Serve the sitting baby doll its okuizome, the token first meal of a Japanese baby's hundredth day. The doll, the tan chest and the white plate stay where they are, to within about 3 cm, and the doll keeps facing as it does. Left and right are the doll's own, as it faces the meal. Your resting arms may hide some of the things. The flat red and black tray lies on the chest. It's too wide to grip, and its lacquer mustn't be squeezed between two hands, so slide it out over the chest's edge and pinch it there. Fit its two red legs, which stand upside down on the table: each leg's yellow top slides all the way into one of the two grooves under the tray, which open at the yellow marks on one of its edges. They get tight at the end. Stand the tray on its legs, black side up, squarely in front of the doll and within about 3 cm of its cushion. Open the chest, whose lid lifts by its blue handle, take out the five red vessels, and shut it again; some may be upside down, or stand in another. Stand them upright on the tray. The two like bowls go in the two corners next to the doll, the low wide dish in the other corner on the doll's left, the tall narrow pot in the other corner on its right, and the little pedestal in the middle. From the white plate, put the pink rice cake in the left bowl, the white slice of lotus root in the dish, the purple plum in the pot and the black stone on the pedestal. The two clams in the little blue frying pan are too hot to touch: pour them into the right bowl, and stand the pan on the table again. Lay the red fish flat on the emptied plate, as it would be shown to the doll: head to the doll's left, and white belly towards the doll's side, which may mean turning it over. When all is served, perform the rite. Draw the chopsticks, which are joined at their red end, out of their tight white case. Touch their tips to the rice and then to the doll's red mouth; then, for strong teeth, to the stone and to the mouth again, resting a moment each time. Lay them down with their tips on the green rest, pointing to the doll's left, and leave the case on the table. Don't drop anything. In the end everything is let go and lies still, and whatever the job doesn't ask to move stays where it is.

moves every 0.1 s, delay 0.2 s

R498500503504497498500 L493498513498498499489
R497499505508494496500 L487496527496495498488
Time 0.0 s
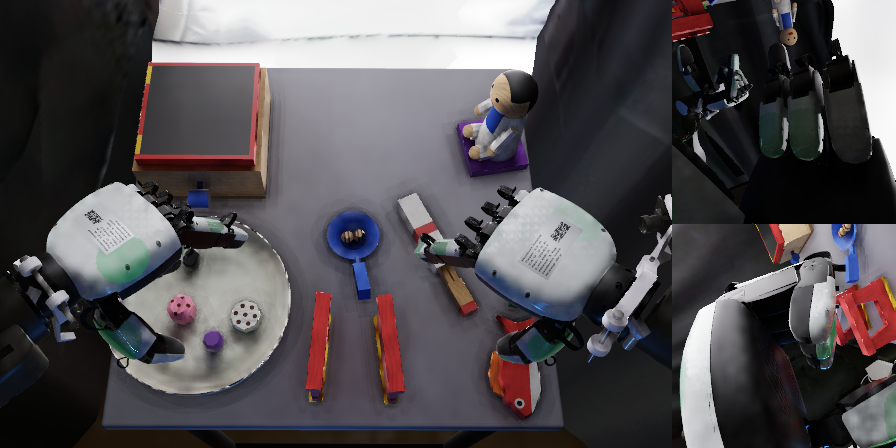C565 R533649301434570472564533430093 L469650302580554474546473585096

R496498505507494497500 L485497529498495500493
R496498505507494498494 L484496531498494500486
R496498506509493497494 L484496532496494499488
R495498506509493496500 L482496536496494499492
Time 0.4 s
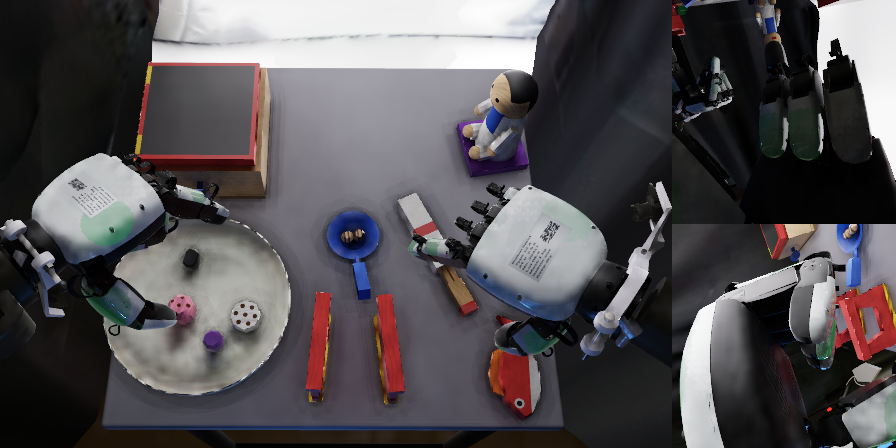C565 R532649303439575474570536438093 L465649310582552475541477588086

R496498504506495498500 L486497527498495500500
R497499504506495497500 L487497528498495500487
R497499505509494496500 L486497530496494498488
R495498506510493496500 L483497537497492498492
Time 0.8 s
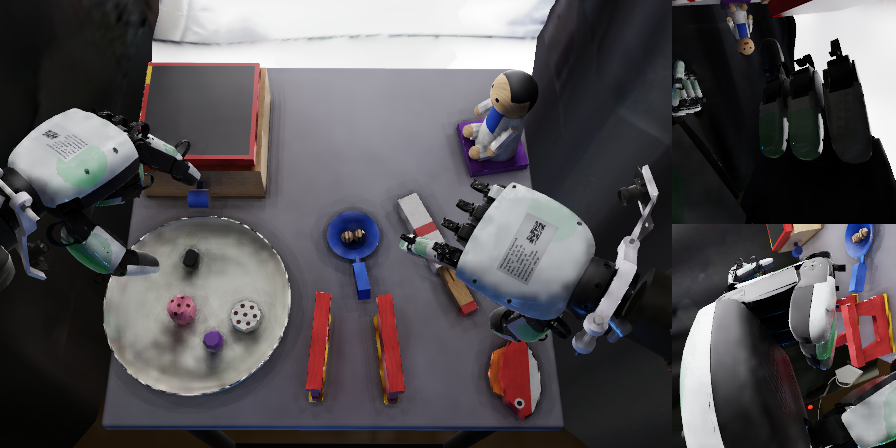C565 R531648305444580478576538448090 L459648321584549478534482592074

R496499503506495498500 L487498527498494499500
R496499504506495498493 L488497527498494500488
R496499505508494497493 L487497531496493499488
R496498506510493496495 L484497537496492498492
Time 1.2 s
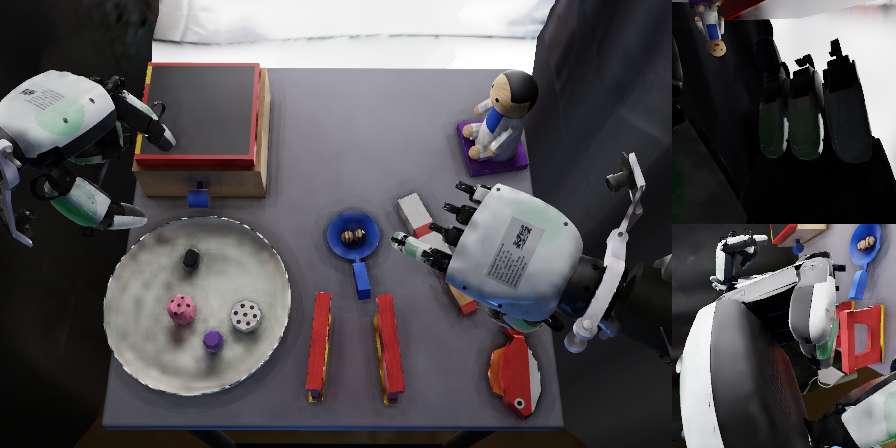C565 R529648307450585483582540458089 L454646332587547483526486595063

R497499504506495497500 L487499528499494500500
R496499504506495497500 L488501527498494500500
R496499505509494496500 L489501530496492498500
R495499506510493496500 L485502537496491500500
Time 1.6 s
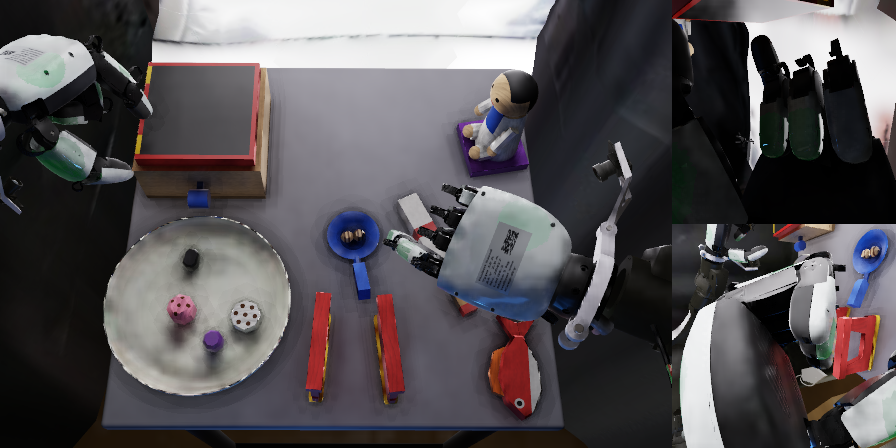C565 R528647310456589489586539469084 L448646342589545489517490598053

R497499503506495498500 L490501526498493500500
R496499505508493497492 L493509523498494501500
R494499508513491495492 L497515522493492498500
R491499510516489494492 L499513516495495500500
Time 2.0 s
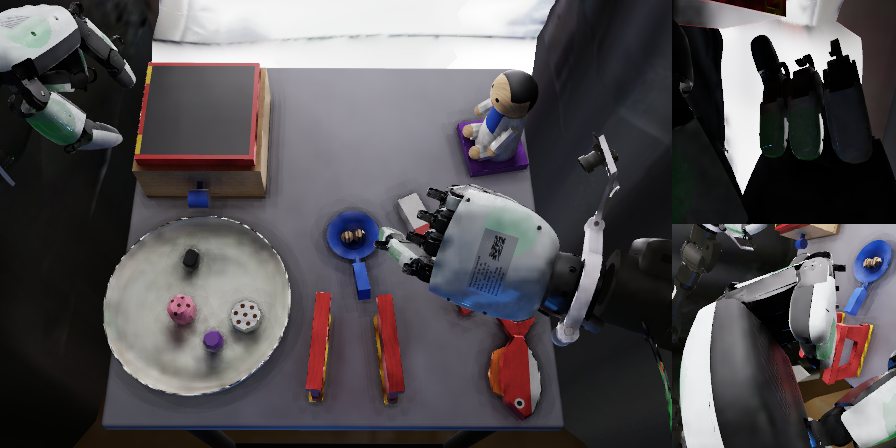C565 R526647312461592496591538480083 L443647353590544496507495600053

R491499509515489494495 L500506508
R491499509515489494493 L504500502
R492500510515489494495 L503499502
R491501510516489493493 L502499502
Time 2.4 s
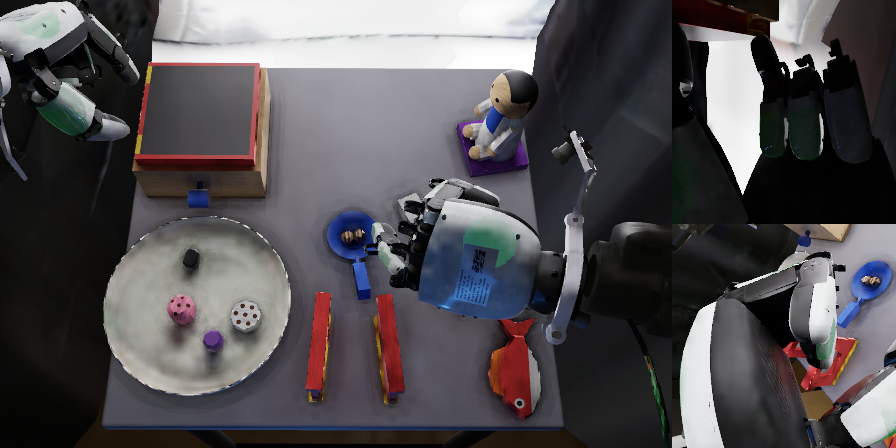C565 R524647316469594511595531501075 L443651357590543498501501600053

R491501510516490493495 L502499501
R491501509515490494494
R492501509515489494495
R492501510515489493493
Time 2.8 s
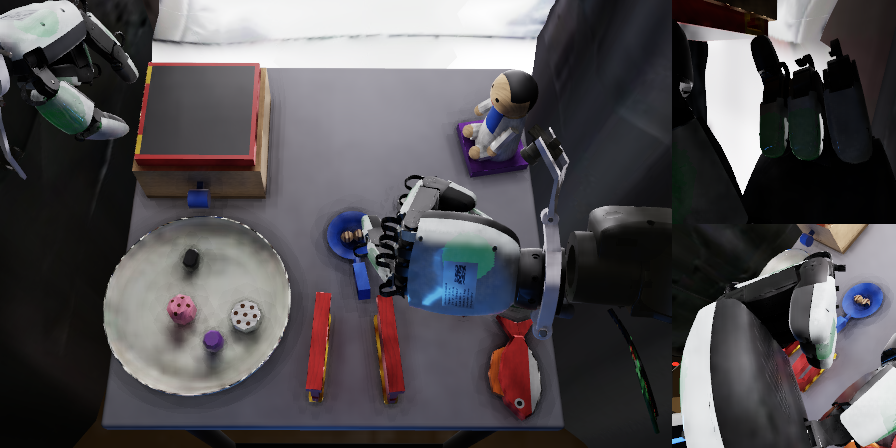C565 R520646320476593528596519521068 L443651357590544499501500600053

R491501510515489493495
R491502510516490493494
R491502510516490493495
R491503509515489493493
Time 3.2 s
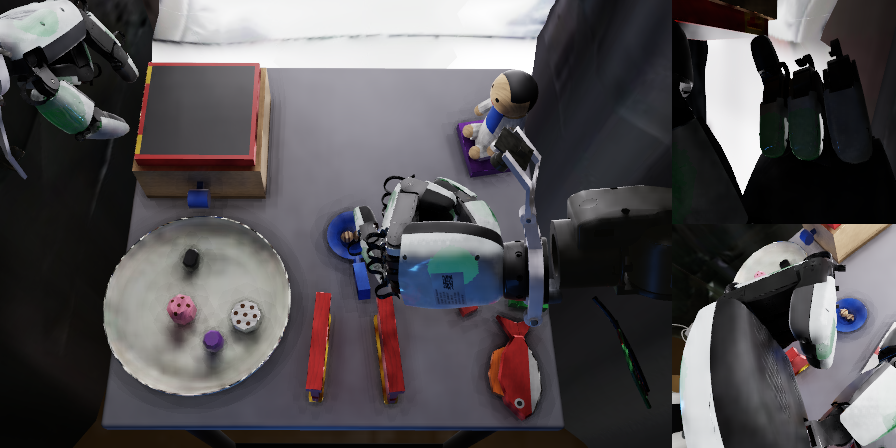C565 R517647325479587545593503537062 L443650357590543499501500600053

R491503510515489493494
R492503511515490493493
R491503511515490493495
R491503510515489493493
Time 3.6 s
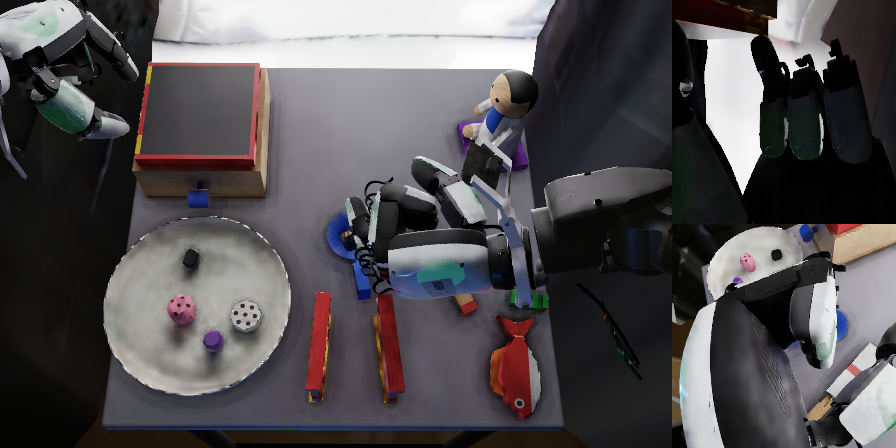C565 R514647329480577561586484549056 L443650357590543499501500600053

R491503510514489493495
R491503511514490492493
R491503511515490492495
R490503511515489492493
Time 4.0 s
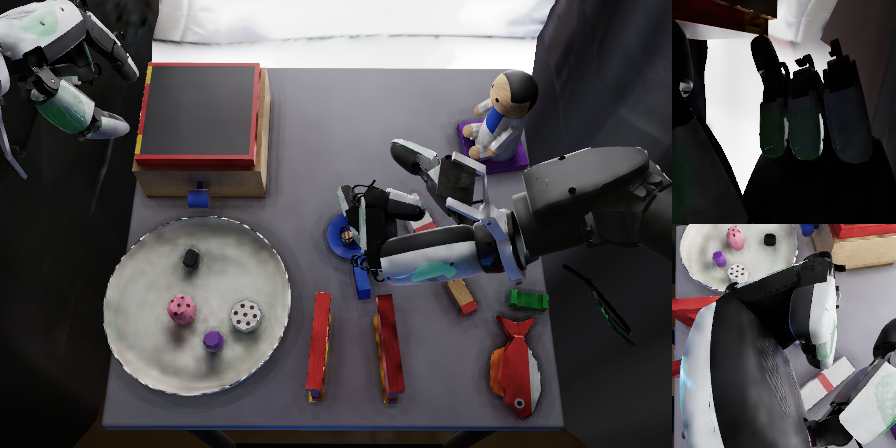C565 R510648334478565573576464555049 L443650357590543499501500600053

R490504511514490492495
R490503512515490492495
R490503512515489491500
R491504512514490491500
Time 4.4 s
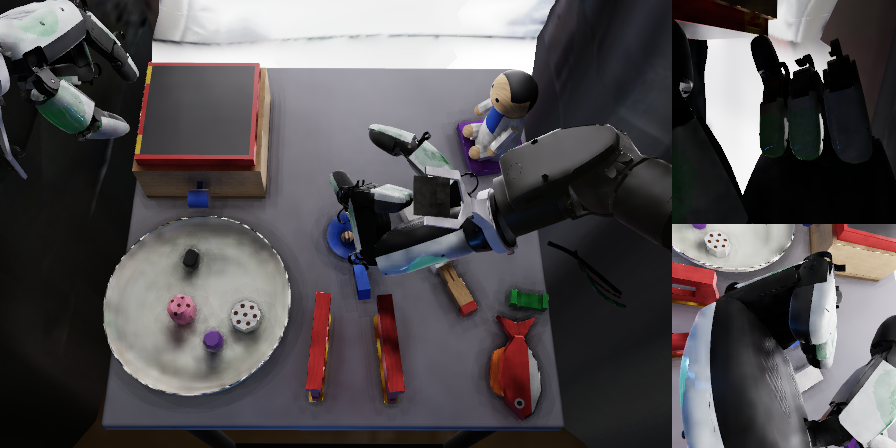C565 R506648338473550582562444555043 L443650357590543499501500600053

R491504512514490491500
R490504512514490491500
R490504512514489491500
R490504512513489490500
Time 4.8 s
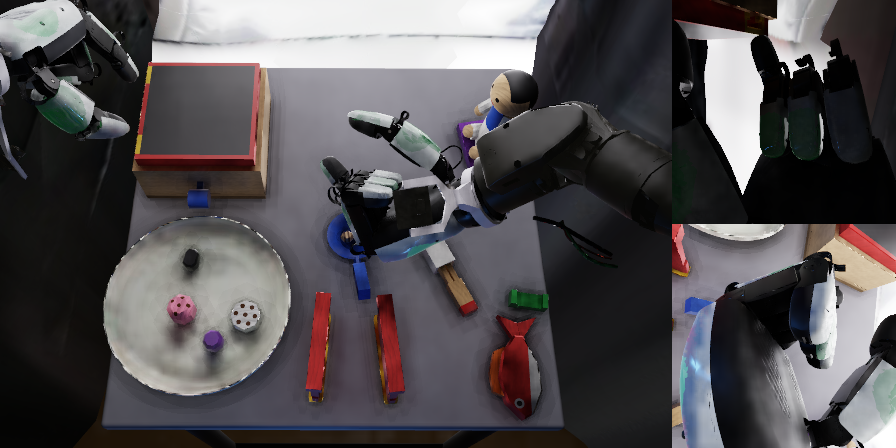C565 R503649343466536587546426549041 L443650357590543499501500600053

R491505512513490490500
R491505512513490490500
R491506512513490490500
R491506512513490489500
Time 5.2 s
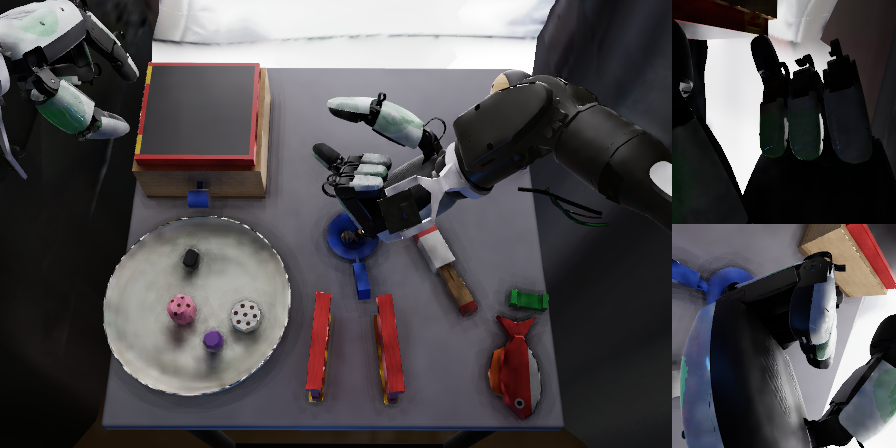C565 R499650348457524587528412539041 L443650357590543499501500600053

R492506511513490489500
R492506510513490490500
R492506510512491490500
R495504507508494493500
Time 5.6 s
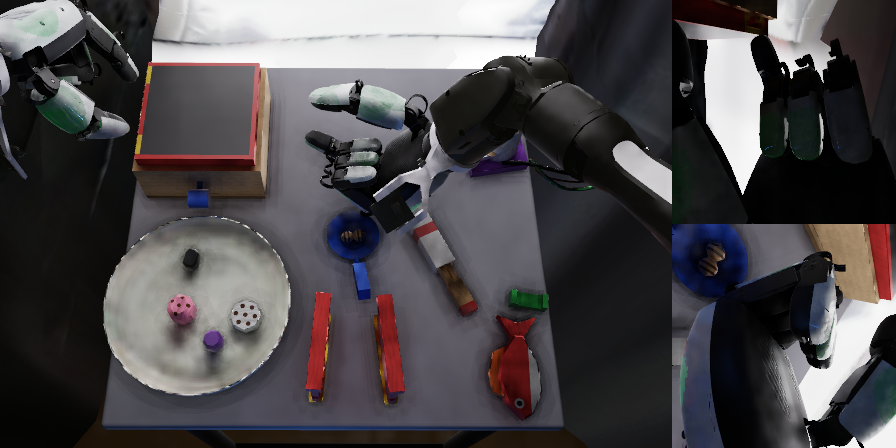C565 R496652352447515583510403524041 L443650357590543499501500600053

R495503505506495494500
R496503504507494494500
R496504505508494493500
R497503504505496496500
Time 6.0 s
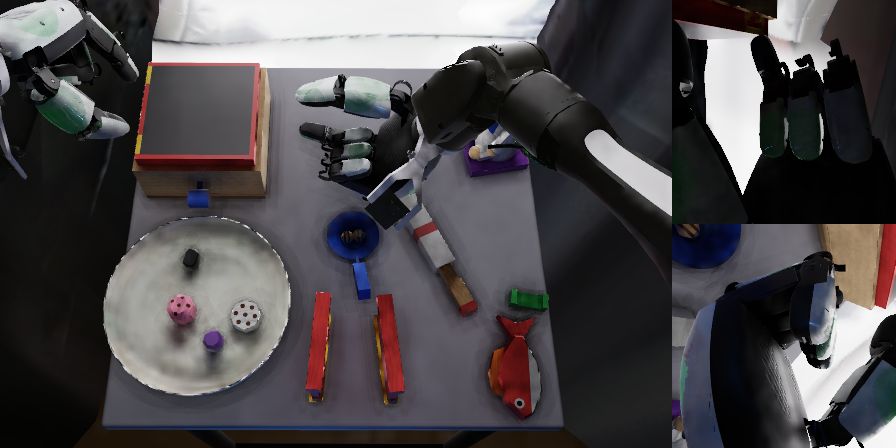C565 R493654355440511579498401513041 L443650357590543499501500600053

R496502503505496496500
R496503503506495494500
R496502502506495495500
R498501501503498497500
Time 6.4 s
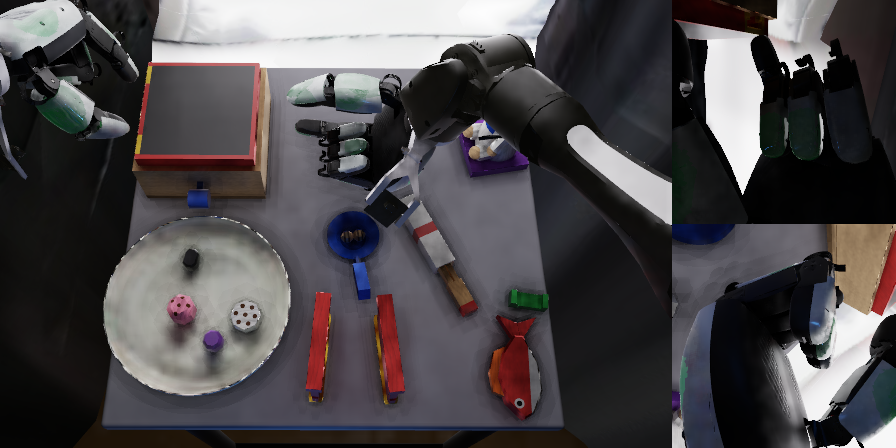C565 R491655356435509575490401504041 L443650357590543499501500600053

hold
R502501500
R502501501
R502501501
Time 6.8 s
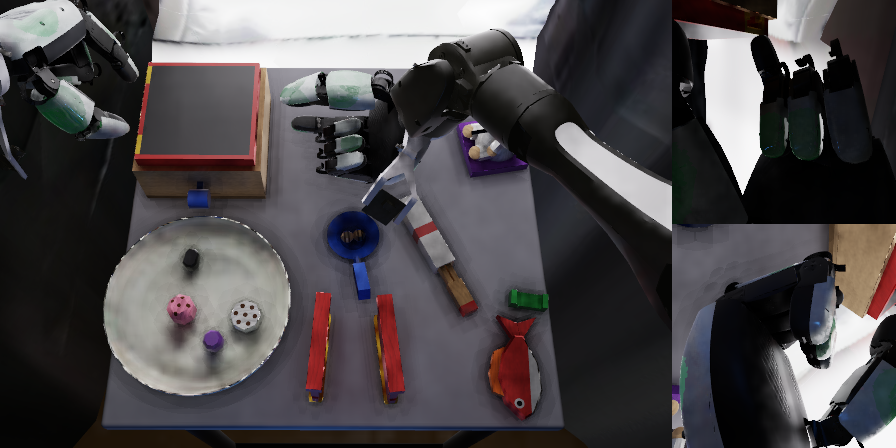C565 R490655357433508573487401499041 L443650357590543499501500600053

R502501500
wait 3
L500508500
L501516499
L510514498
L518508498
L521502499
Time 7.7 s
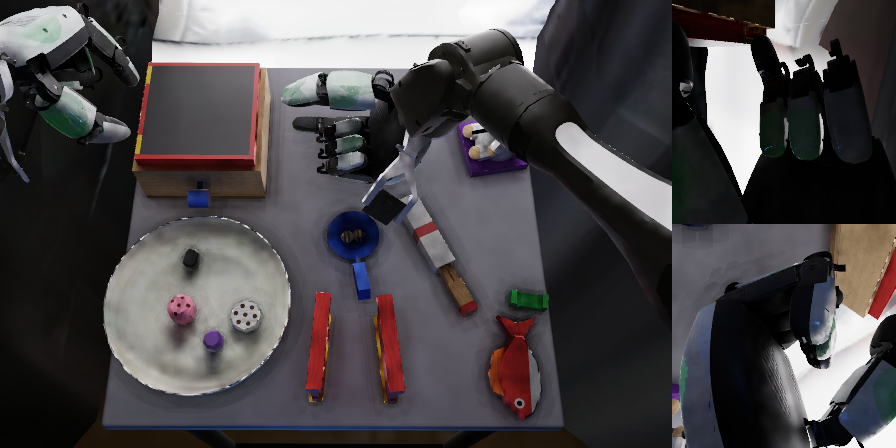C565 R490655357433509574486401499041 L442653358590544500501500600053

L520500499
L517500499
L516501498
L514501498
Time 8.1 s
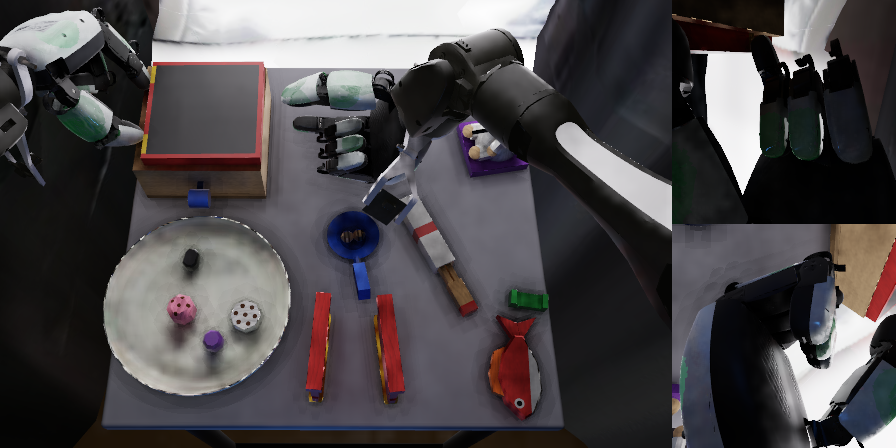C565 R490655357433509574486401499041 L446654358589545501500500600053

L511501499
L511501499
L512501499
L513501499
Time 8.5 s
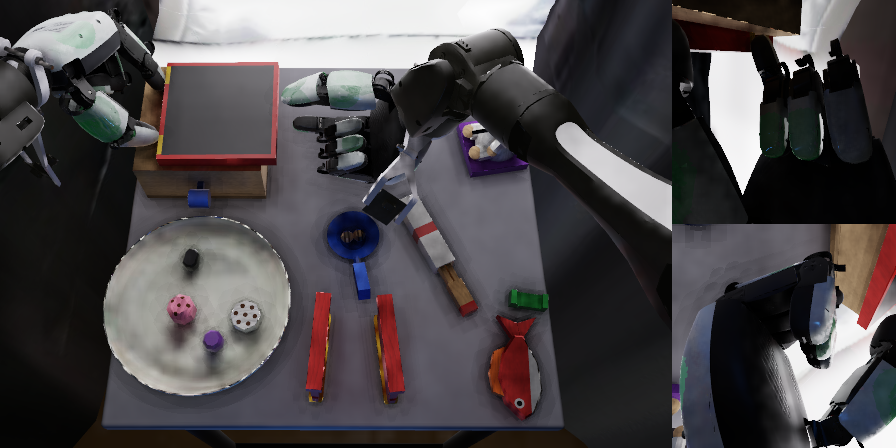C565 R490655357433509574486401499041 L450654358590544500500499600053

L510501498
L508501498
L505501499
L503501499
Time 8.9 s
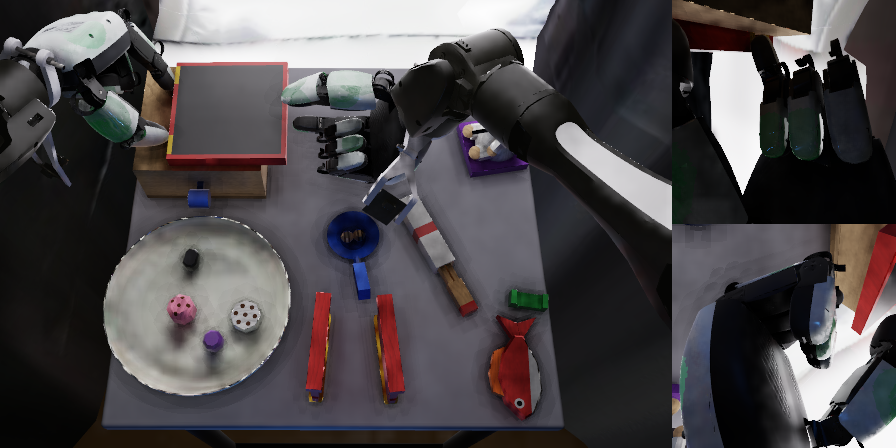C565 R490655357433509574486401499041 L453654357590543500500500600053

L503501499
L503501499
L502501499
L502500499
L502501499
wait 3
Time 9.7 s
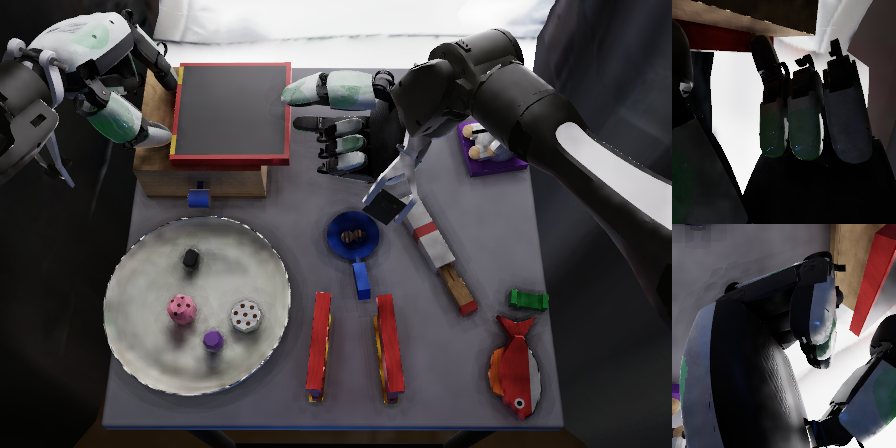C565 R490655357433509574486401499041 L453654357590543499501500600053

R493503499499499500500 L495491500
R486505499498497500500 L490482500501500500500
R481504499 L489479496507507504500
R479501499 L490478491510512507500
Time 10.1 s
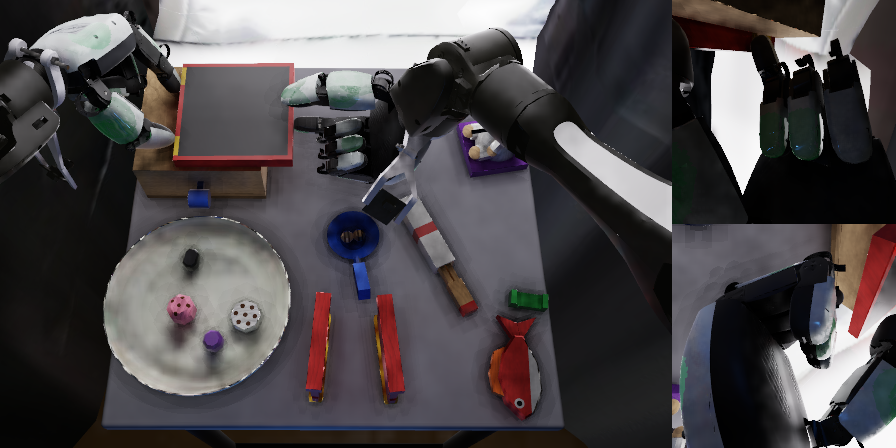C565 R490655357432509573486401500041 L455653356591542498501502600053

R486500499500500500461 L496483483510515508494
R492499499500500500461 L502486480509516508494
R497499500500500500477 L507490476508516507494
R500501500500500500488 L509492476508517507500
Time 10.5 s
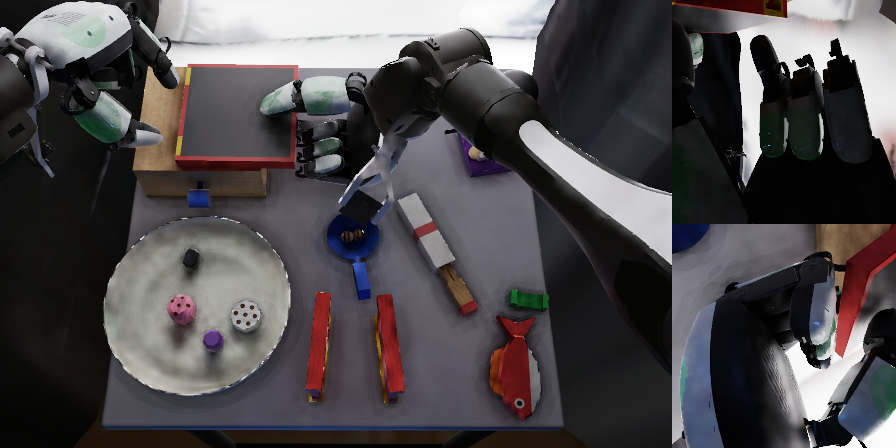C565 R484656356431510572486401500021 L454647352586549488519491598050

R499500500500500501488 L511494476506516505500
R499500501500500501488 L509496480505513505500
L506497484504510505500
L501497491502505503500
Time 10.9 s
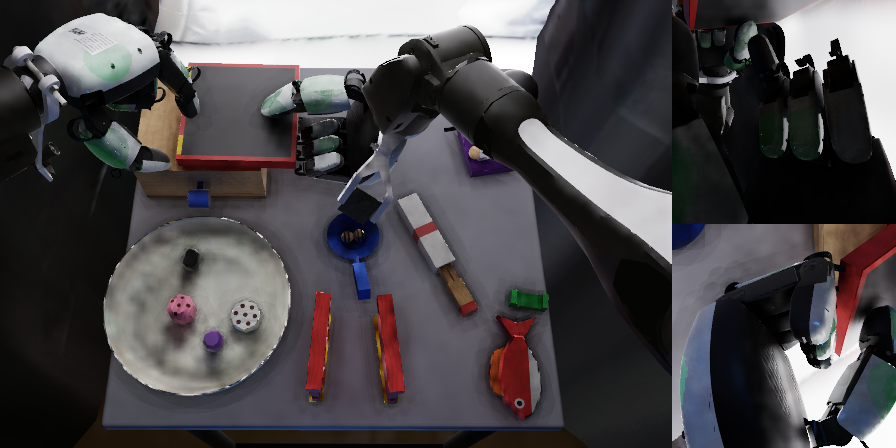C565 R484656357431510572486401501016 L460645342577558473542485589046

L500498493502504502500
L500498494502505502500
L501499493502505502500
L501498494502504502500
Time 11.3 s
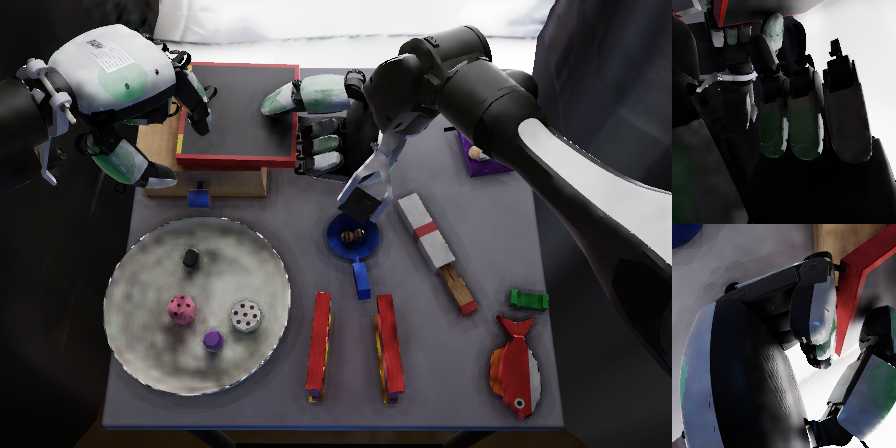C565 R484656357431510572486401501016 L463645338572562468551484584046

L501498494502503502500
L500498495502503502500
L500499495502503502500
L499499497502503501500
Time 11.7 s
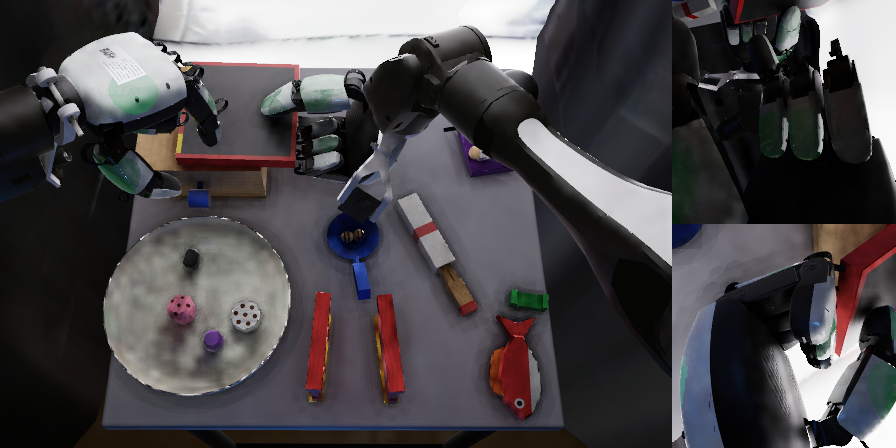C565 R484656357431510572487401501016 L465644335568564465557484581046

L498499499
L496499500
L495499501
L495499501
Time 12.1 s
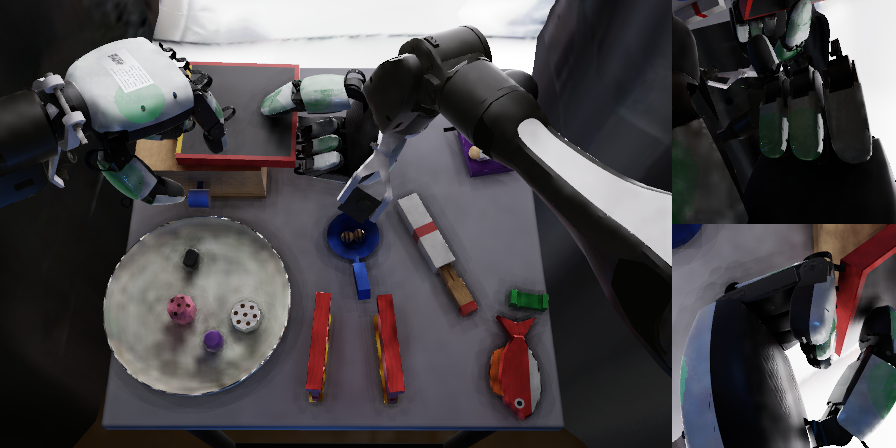C565 R484656357431510572487401501016 L466644333566565463560483578046

L495499502
L495499502
L496500501
L498500501
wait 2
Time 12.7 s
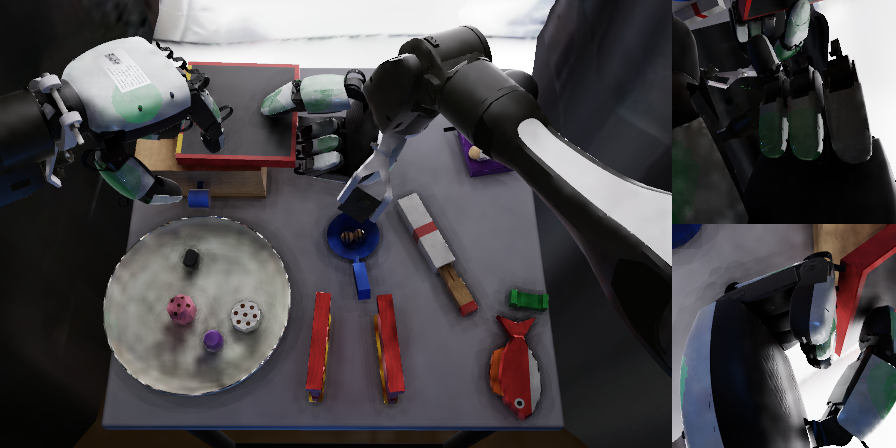C565 R484656357431510572487401501016 L465644333566565463560483578046

hold
R501492499502499499490
R503484498503497499490
R510482493506491498490
R518483492510487497490
R524487494509486495490
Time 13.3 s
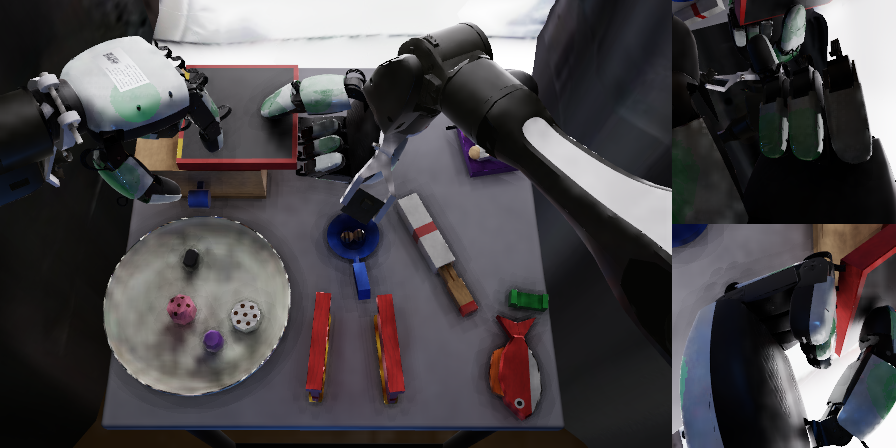C565 R484654355428509569485401498016 L465644333566566463560483578046

R526490496507486494490
R515491494506487495490
R505493490506487496490
R510496483508485496490
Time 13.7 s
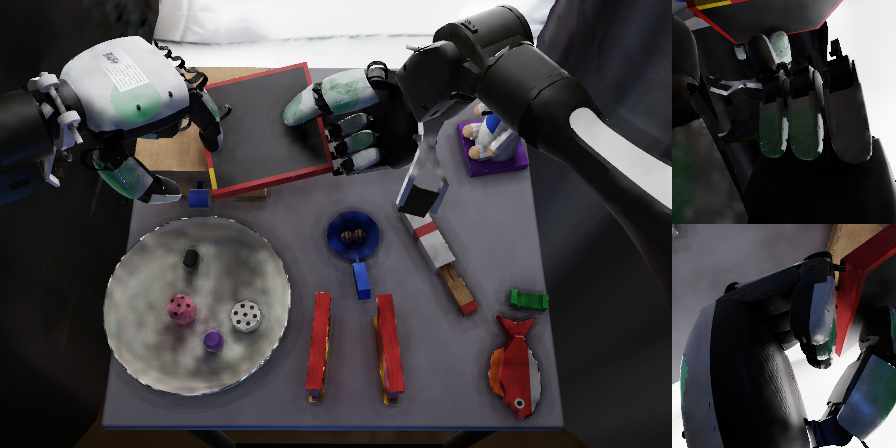C565 R491650351415508553480404483016 L465644333566566464560483578046

R518499477509484496490
R528499478512485496490
R533499480514486497490
R530494484515488499490
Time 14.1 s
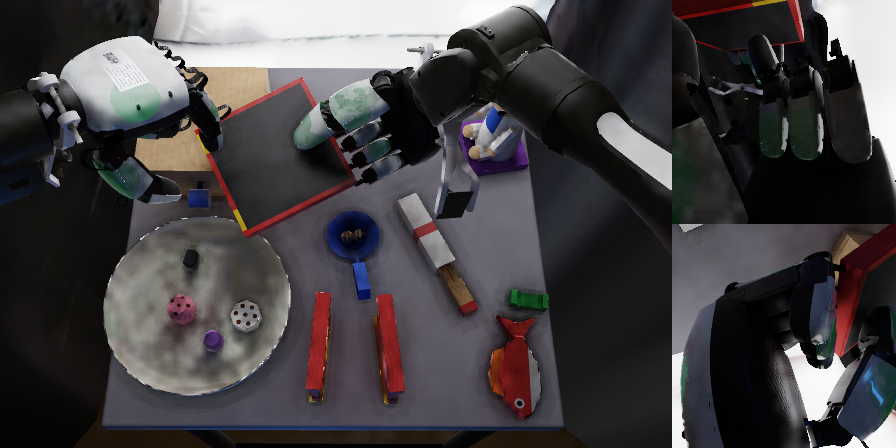C565 R494649343406509533480408467016 L465644333566566464560483578046

R526488488516489501490
R521482491517490502490
R518478494518490503490
R515476494519490503490
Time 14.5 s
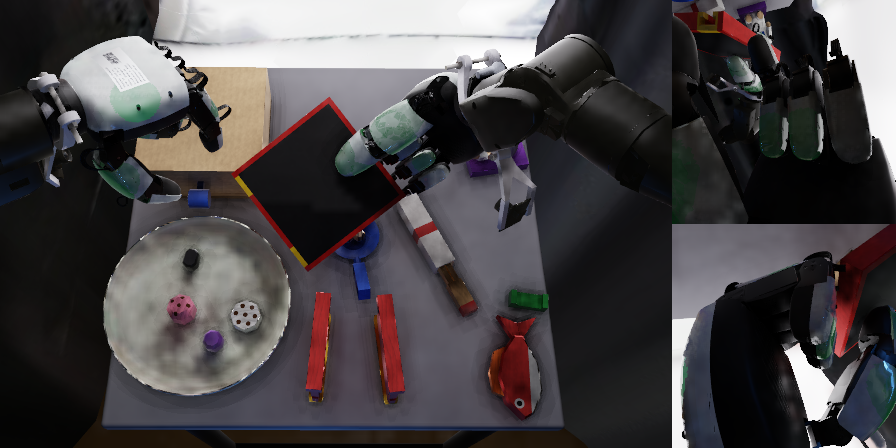C565 R504647337402506516486418445016 L465644333566566464560483578046

R512476495519491504490
R511478495518491503490
R510479496518491502490
R509482497519491501490
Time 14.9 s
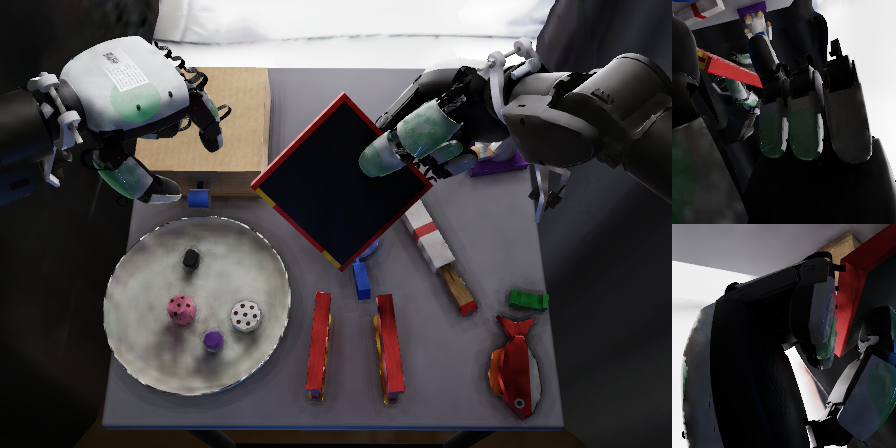C565 R509640334400501502498434425016 L465644333566566464560483578046

R508485496519491501490
R507489495519491501490
R506491496518492500490
R507495495518492499490
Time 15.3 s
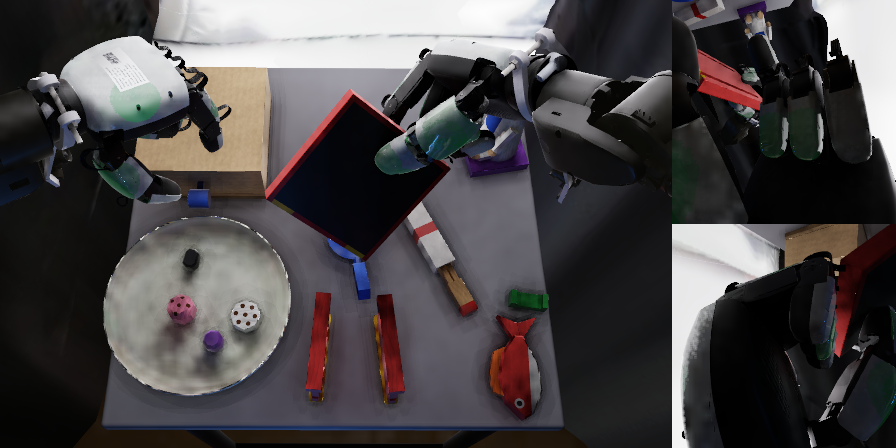C565 R512634332401503488510456411016 L465644333566566464560483578046

R506496494519491499490
R506497493519492499490
R505497493518492499490
R506499493519492497490
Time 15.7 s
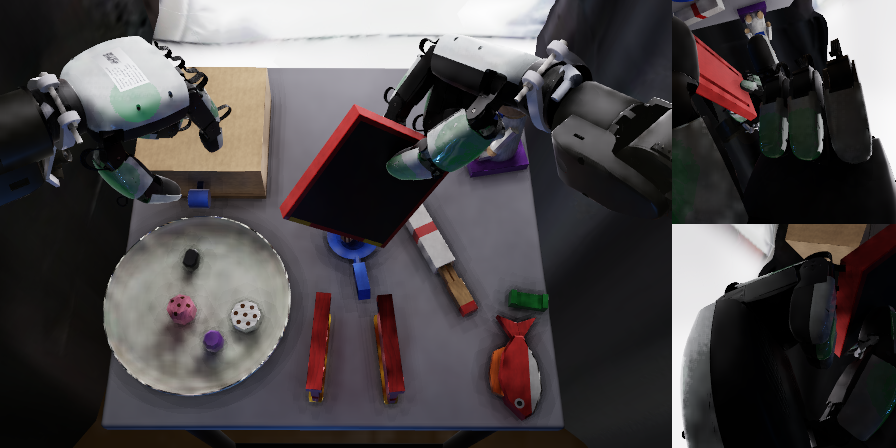C565 R514632330403511477520480404016 L465644333566566464560483578046

R505499492518492497490
R505499491518493498490
R504498491518493498490
R505498490518493498490
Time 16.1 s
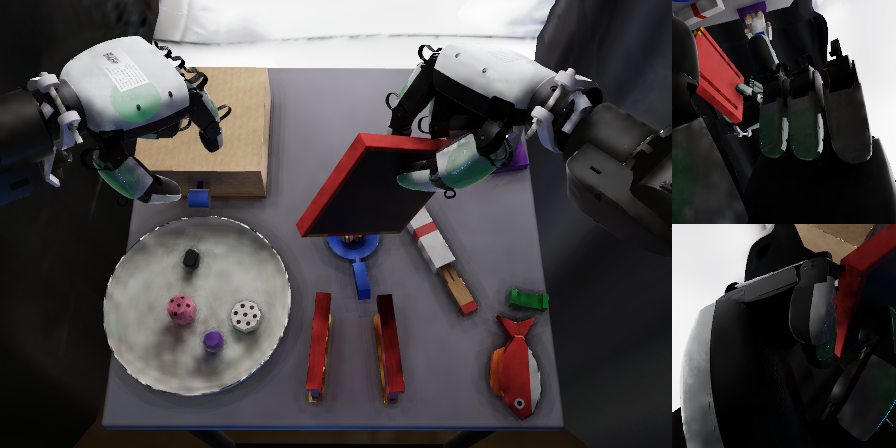C565 R516633327408524470532504405016 L465644333566566464560483578046

R505499490518492497490
R505499490518493496490 L508500489502507503494
R505499490519493496490 L516500478504514506494
R505498488518493497490 L523500471506518506494
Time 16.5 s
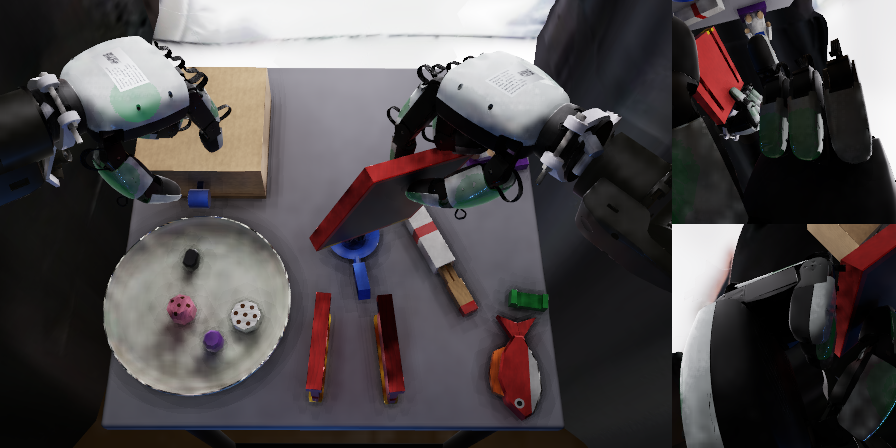C565 R518633324413537469542526413016 L465644333565566463561483577045

R505499488519493496490 L525500469506519505500
R505499489519493495490 L527500469506520505500
R505499488518493496490 L528500470506520506500
R505498488518493496490 L529501472506519506500
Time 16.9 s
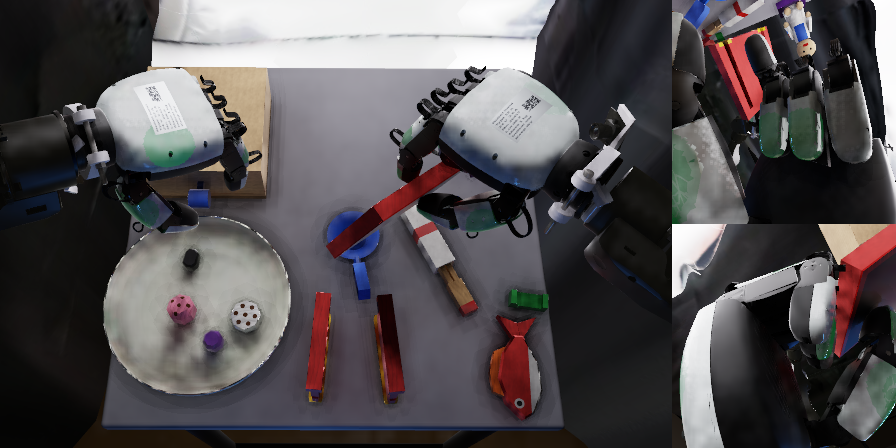C565 R520633320419551473552544427016 L472645323550574456578484560039

R506499488518493495490 L529501472507519505500
R506498488519493495490 L530502472506520505500
R506498488519493496490 L530503473506520505500
R505498487518493496490 L530505475507520505500
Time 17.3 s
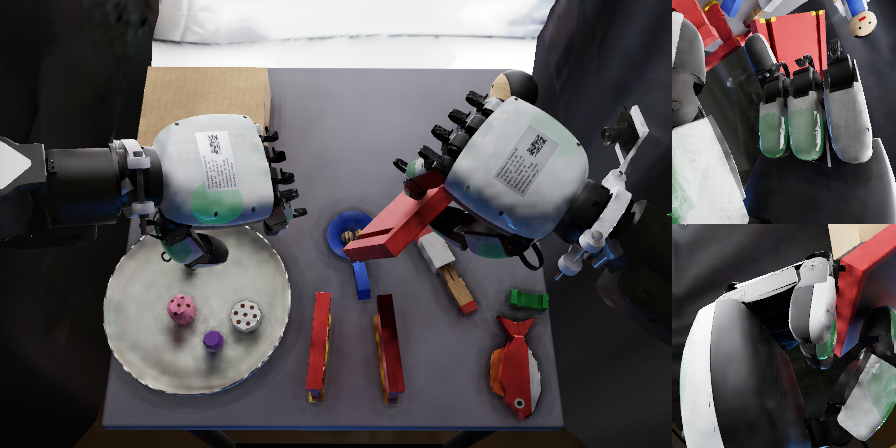C565 R522633317426564481563556445016 L481645313532582452591486538039

R505499487518493495490 L530506475506520505500
R506498487518493495490 L528510478505520506500
R506498487518493496490 L527512482505519507500
R504499492511496498490 L518508489504512504500
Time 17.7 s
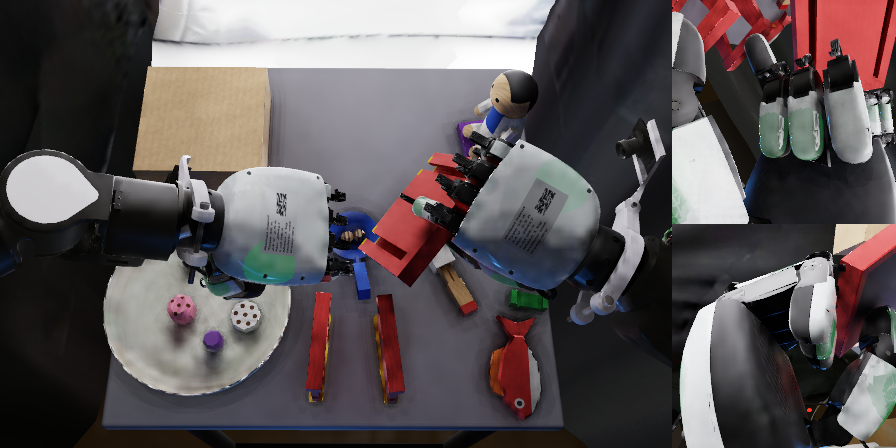C565 R524633312433574493571562467016 L490648304513588454599492512039

R504499492510496497490 L513509494503510503500
R506499491515495496490 L509513497502510504500
R504499492511495498490 L506510499502507504500
R504500491511495497490 L505504498500503502500
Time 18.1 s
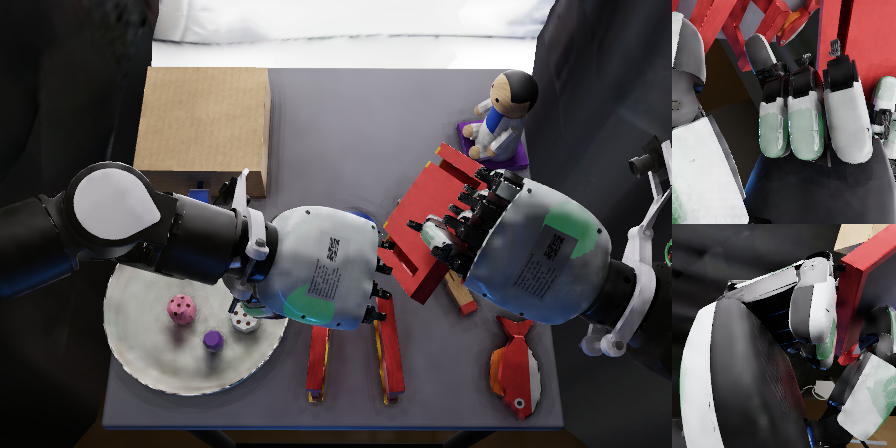C565 R526633310438578505577562484016 L497652300500590457600498495039

R507499492516495496490 L503501498
R504500492510496497490
R504500493508497498490
R504498494511497497490
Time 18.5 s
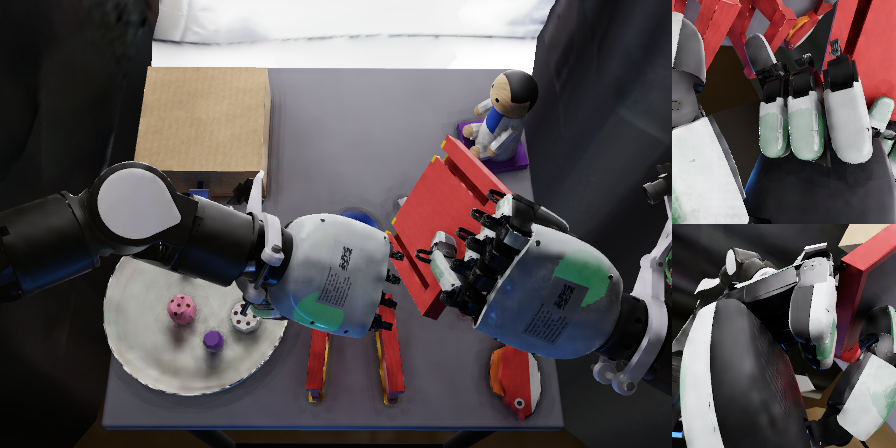C565 R527633306441579515580560500016 L498654299496591458600500491039

R504499492511495497490
R503500494507497498490
R504500495507497498490
R504500494510496498490
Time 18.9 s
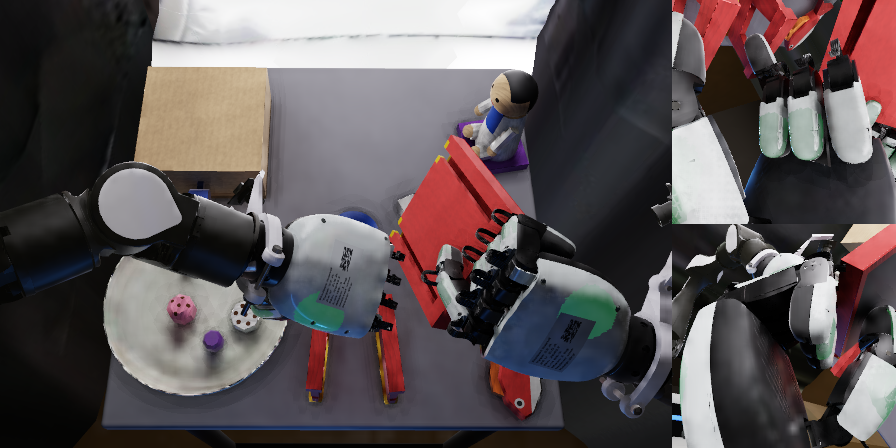C565 R529633304444579523582555511016 L498654299496591458600501491039

R503500494509496498490
R501500496504498499490
hold
hold
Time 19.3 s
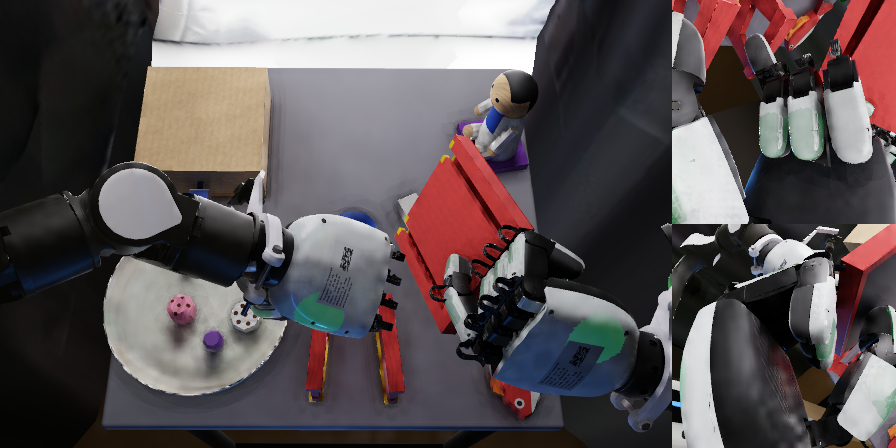C565 R530633302445578530584551520016 L498654299496591458600501491039

hold
L500504500
L500508500
L500510499
L500506499
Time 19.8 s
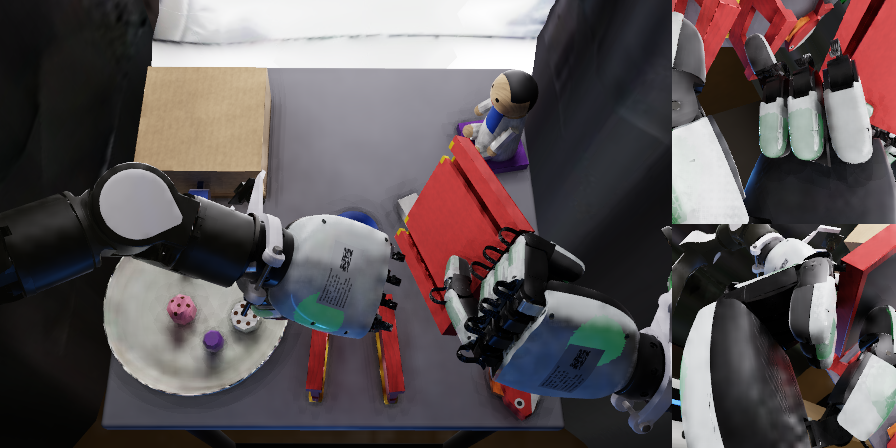C565 R530633302445578530584551521016 L498654299495591459600501490039

L501505499
L501506500
L500508500
L500508499
